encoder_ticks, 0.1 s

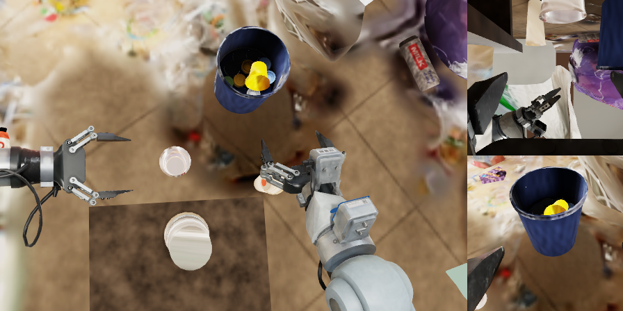R joints -91 68 21 116 21 -27 8, 423 -197 252, 81 14 -57, 16 -99 -1, 101. L joints 44 -50 19 -60 149 30 -62, 379 88 177, 5 -95 -32, 100 6 0, 93. Camera 300 -3 865, 14 -15 -98, -2 -99 15
1016,2817,2292,3369,2286,1737,2139,101,2549,1481,2269,1369,3741,2386,1342,93

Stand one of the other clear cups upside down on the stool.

1016,2817,2292,3369,2286,1737,2139,101,2512,1430,2283,1457,3768,2402,1334,92
